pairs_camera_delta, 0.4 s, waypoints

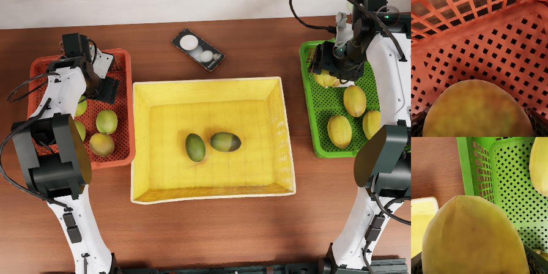R 292 -164 847, -18 11 98, 97 17 16, 61. L -297 -131 978, -3 4 100, 97 24 2, 65. Camera 898, -1 -35 -94

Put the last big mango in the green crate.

R: position x=+59 y=-21 z=+6 rotation rx=+1.2 ry=+5.3 rz=-0.6 grip=-4 | L: position x=-14 y=+6 z=+3 rotation rx=-1.1 ry=-2.2 rz=-0.3 grip=+21
